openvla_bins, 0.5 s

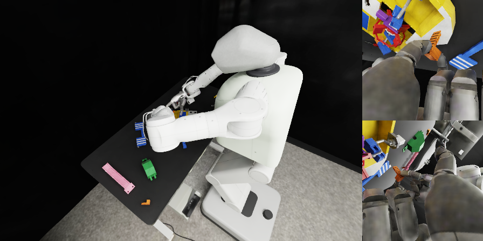R -42 -46 1110, -9 99 -9, 94 5 -35, 92, tips -62 -46 199, -62 -158 197, -24 -79 96, -4 -83 91, 16 -88 80. L -160 26 1087, 12 50 86, -98 -5 17, 18, tips -42 81 195, -42 107 195, -25 76 100, -5 79 94, 14 83 85. Camera 935, 0 -67 -74

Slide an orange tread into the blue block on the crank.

128 128 128 128 128 128 255 128 128 128 128 128 128 128 128 128 128 128 128 128 128 128 145 114 133 148 129 107 0 128 128 128 128 128 128 128 128 128 128 128 128 128 128 128
